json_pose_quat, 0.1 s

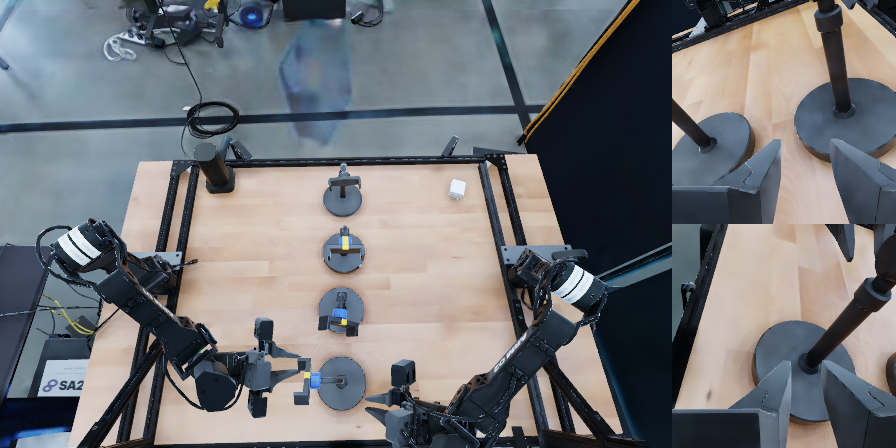R -285 -50 104, 19 82 -54, 95 -1 32, 15. L -205 108 96, 5 -91 -41, -95 8 -29, 26. Camera -261 18 923, 42 0 -91, -2 -100 0
{"right": {"position": [-0.285, -0.050, 0.104], "rotation": [0.218, -0.571, -0.668, -0.424], "gripper": 0.015}, "left": {"position": [-0.205, 0.108, 0.096], "rotation": [0.304, 0.510, -0.668, 0.449], "gripper": 0.026}}

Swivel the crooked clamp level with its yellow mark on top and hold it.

{"right": {"position": [-0.281, -0.043, 0.132], "rotation": [0.163, -0.540, -0.681, -0.467], "gripper": 0.031}, "left": {"position": [-0.210, 0.117, 0.119], "rotation": [0.286, 0.451, -0.676, 0.507], "gripper": 0.049}}
